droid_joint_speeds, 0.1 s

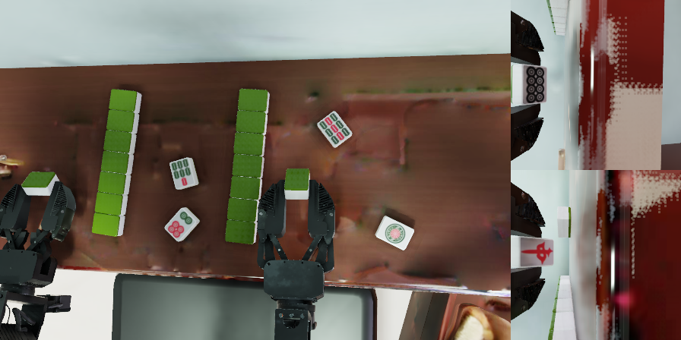R joints -22 -39 106 -85 146 46 77, 305 -153 45, 95 1 -31, -1 100 0, 34. L joints 11 50 -62 -85 -146 46 -45, 302 273 38, 95 -1 -31, 0 100 -1, 45. Camera 302 -212 715, 4 18 -98, 1 -98 -18

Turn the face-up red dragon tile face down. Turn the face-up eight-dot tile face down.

[0.12, 0.20, -0.06, 0.48, 0.11, 0.26, -0.02, 0.72, -0.04, -0.31, 0.05, 0.58, -0.11, 0.36, 0.15, 0.58]
